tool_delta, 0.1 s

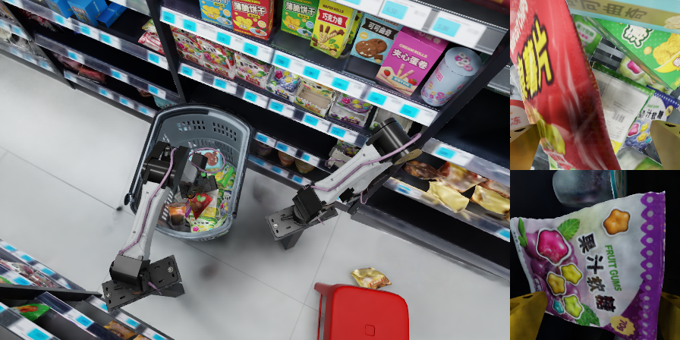R 349 1010 502, 19 38 91, 23 -92 33, 90. L -234 1290 458, -2 99 17, 96 -3 29, 93. Camera 865, 0 92 39, 100 0 0

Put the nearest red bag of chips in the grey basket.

R500500500500500500501 L499499500500500500501
